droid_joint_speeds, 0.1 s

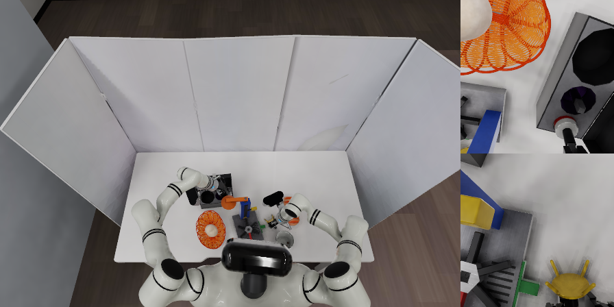R joints 41 98 -136 -82 51 69 29, 315 -136 17, 10 12 -99, 48 -87 -6, 25. L joints -51 -91 122 59 99 58 40, 447 92 112, 20 -43 -88, 90 43 -1, 9. Camera -84 42 1311, 52 3 -85, 2 -100 -2

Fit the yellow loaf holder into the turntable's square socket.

[0.16, 0.13, 0.07, 0.21, -0.01, 0.21, 0.38, 0.61, -0.38, -0.22, 0.12, -0.51, 0.06, 0.16, -0.05, 1.00]
